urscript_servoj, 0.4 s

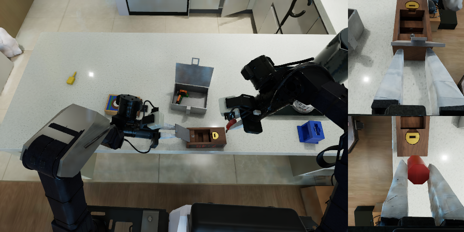R joints 30 120 -110 68 16 -61, 310 -89 158, -2 35 -94, 100 5 0, 19. L joints -17 116 -39 -34 -61 43, 302 87 84, 5 -94 -34, -100 -6 2, 20. Camera 72 74 691, 43 2 -90, 4 -100 0
servoj([0.5196, 2.0885, -1.9281, 1.1952, 0.2709, -1.0664]) # right
rq_move(205) # right
servoj([-0.2984, 2.0261, -0.6804, -0.6021, -1.0571, 0.7511]) # left
rq_move(202) # left

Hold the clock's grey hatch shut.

rq_move(255) # right
servoj([-0.4680, 2.0479, -0.7502, -0.7232, -0.9191, 0.5828]) # left
rq_move(205) # left
